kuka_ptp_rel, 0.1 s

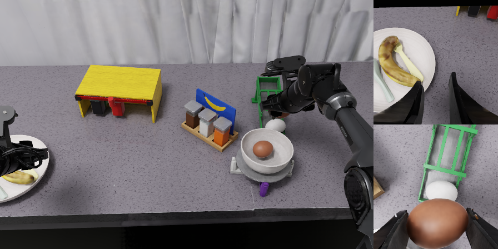R joints 6 92 -85 1 55 -6, 421 -246 141, 53 5 -84, 18 -98 6, 54. L joints 23 44 -51 -15 55 19, 231 338 185, 74 11 -66, 14 -99 0, 30. Camera -251 0 726, 72 0 -69, 0 -100 0

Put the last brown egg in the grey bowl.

R: PTP_REL {A1 0.91, A2 -2.27, A3 2.05, A4 0.10, A5 0.48, A6 0.38}
R: GRIP(49.6)
L: GRIP(30.4)
